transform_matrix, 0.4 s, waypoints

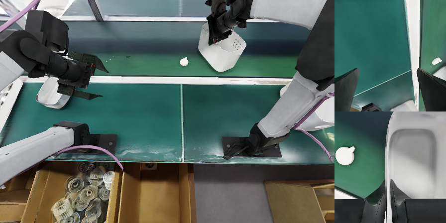R 443 -177 112, 54 27 -80, 45 -89 0, 5. L 195 248 149, 35 -6 -94, 91 -22 35, 86. Camera -87 2 567, 38 1 -92, 2 -100 -1
right matrix: 0.713 0.450 0.538 0.443 0.358 -0.893 0.273 -0.177 0.603 -0.002 -0.797 0.112; gripper: 0.005
left matrix: 0.222 0.911 0.347 0.195 0.975 -0.216 -0.056 0.248 0.024 0.350 -0.936 0.149; gripper: 0.086

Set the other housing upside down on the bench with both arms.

right matrix: 0.762 0.025 0.647 0.467 0.026 -1.000 0.007 -0.159 0.646 0.012 -0.763 0.140; gripper: 0.000
left matrix: 0.222 0.912 0.345 0.195 0.975 -0.216 -0.057 0.248 0.023 0.349 -0.937 0.149; gripper: 0.087
